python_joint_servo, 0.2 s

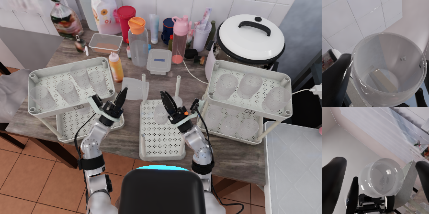R joints -40 -6 -6 -17 92 34 -22, 365 -16 360, 73 56 40, 58 -18 -80, 71. L joints -36 17 22 1 -90 39 -12, 387 112 355, 69 -52 51, -66 -13 74, 68. Camera -4 6 907, 51 -1 -86, 1 -100 2
right.servo_j([-0.698, -0.097, -0.098, -0.296, 1.613, 0.601, -0.376])
right.gripper.move(0.071)
left.servo_j([-0.632, 0.304, 0.383, 0.022, -1.571, 0.685, -0.214])
left.gripper.move(0.068)

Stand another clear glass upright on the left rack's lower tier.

right.servo_j([-0.733, -0.173, -0.072, -0.289, 1.603, 0.660, -0.538])
right.gripper.move(0.072)
left.servo_j([-0.505, 0.360, 0.383, -0.089, -1.475, 0.691, -0.230])
left.gripper.move(0.055)
